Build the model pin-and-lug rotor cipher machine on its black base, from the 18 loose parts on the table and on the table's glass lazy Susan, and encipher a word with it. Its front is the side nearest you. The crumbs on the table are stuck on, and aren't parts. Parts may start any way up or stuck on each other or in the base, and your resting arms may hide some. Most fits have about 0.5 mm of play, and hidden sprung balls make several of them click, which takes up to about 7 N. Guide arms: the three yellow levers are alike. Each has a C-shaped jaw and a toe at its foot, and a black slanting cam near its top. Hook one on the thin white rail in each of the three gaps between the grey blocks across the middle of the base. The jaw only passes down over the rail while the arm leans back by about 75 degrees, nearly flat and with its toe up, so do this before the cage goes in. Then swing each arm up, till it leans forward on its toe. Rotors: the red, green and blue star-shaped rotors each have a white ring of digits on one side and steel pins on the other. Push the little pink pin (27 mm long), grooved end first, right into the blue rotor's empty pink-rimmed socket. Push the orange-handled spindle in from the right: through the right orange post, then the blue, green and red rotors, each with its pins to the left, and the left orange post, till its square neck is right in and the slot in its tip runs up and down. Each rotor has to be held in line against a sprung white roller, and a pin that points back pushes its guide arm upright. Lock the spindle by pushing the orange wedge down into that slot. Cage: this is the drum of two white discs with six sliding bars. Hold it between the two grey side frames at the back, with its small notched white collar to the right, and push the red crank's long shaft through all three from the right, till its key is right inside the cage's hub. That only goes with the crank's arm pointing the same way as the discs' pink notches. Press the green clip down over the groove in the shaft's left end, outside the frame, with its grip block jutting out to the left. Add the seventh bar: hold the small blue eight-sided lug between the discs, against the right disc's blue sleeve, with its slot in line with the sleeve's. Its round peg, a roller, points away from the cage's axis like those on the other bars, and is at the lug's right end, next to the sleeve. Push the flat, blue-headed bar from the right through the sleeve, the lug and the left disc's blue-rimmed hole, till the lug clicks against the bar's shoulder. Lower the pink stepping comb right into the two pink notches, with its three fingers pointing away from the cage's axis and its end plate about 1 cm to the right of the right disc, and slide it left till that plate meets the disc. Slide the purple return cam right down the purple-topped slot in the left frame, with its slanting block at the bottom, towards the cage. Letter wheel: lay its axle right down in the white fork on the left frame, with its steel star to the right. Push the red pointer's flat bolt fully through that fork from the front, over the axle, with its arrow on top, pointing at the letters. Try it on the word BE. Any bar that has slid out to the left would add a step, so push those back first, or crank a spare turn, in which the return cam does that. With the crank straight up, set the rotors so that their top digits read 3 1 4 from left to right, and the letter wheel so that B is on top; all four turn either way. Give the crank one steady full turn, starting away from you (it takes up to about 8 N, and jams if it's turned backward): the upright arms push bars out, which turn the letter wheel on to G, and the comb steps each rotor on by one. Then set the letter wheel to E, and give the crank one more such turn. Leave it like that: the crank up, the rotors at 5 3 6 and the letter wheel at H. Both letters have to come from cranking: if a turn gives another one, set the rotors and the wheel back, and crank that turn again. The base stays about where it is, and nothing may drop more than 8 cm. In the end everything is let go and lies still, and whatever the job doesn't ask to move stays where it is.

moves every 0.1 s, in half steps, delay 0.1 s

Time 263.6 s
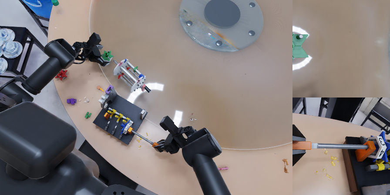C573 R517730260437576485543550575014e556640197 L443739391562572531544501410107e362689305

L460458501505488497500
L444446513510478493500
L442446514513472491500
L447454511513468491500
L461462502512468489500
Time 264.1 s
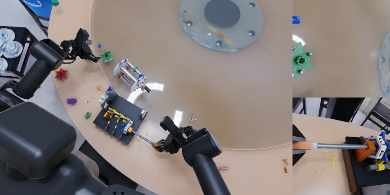C573 R517730260437576485543550575014e556640197 L431727394557564551563506422107e359692295

L466468500514468488500
L475478495514468488500
L482484491514468488500
L491492487512468489500
L496498484512468489500
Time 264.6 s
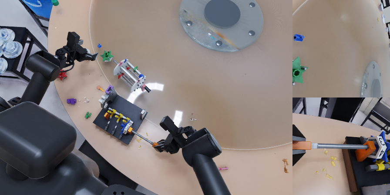C573 R517730260437576485543550575014e556640197 L426722393546552572581508442107e365697280

L506506481512468489500e525510440
L513514477512468489500e517506446
L522524473513470491500
L530532471512470489500
L536540470511470490500e536504465
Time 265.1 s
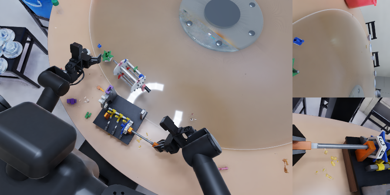C573 R517730260437576485543550575014e556640197 L430724389524536590596506473107e374700266

L541544470511470490500e529502483
L530532480506486495500
L530528484504490495500
L520520492506484495500
L527528486502488495500e505502518
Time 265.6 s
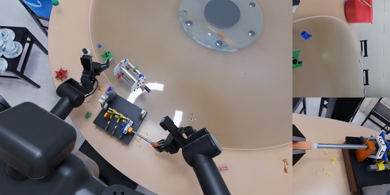C573 R517730260437576485543550575014e556640197 L436732384510529595599501489107e380701264

L520520492503490496500e487502531
L518514495504494500500
L519514493504496498500
L511512494
L509510495e480500531
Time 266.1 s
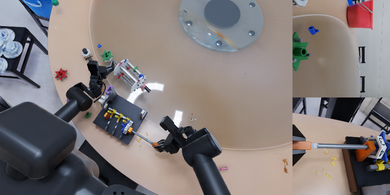C573 R517730260437576485543550575014e556640197 L440735383506526596600500494107e381701267

L510508497e471498540
L512506498
L513508495
L505506497
Le483498524
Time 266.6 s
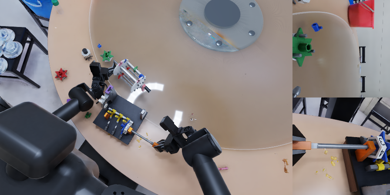C573 R517730260437576485543550575014e556640197 L442737383506526596600500494107e379701272

Le483498524
hold
hold
hold
hold
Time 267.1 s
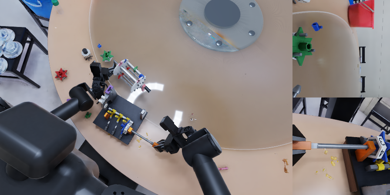C573 R517730260437576485543550575014e556640197 L442736383506526596600500494107e378701275

hold
L499506521500496500500
L501512536
L501508540e505496549
L501506533e494494550
L503502528
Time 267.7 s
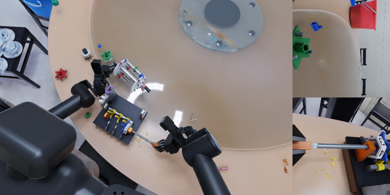C573 R517730260437576485543550575014e556640197 L441739389504526596600500496107e379701280

L504502521
L502502517
L501502515e496494531
L502502512e492492533
L502500512
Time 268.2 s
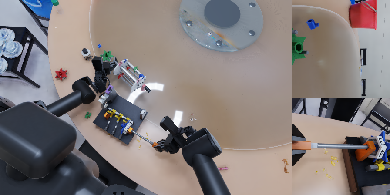C573 R517730260437576485543550575014e556640197 L442740393504526596600500496107e379700286

L504500512
L501502511
L501500506500498500460
L501500502500498500460e497496513
L501498502500498500460e495496512
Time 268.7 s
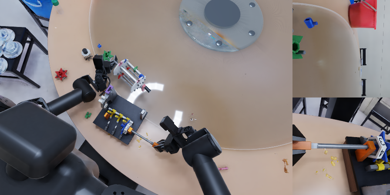C573 R517730260437576485543550575014e556640197 L442740395503526596600500497083e379699289

L501498502501500502460
L501498502500500500460
L501498502500500500460
L500498500
hold
hold
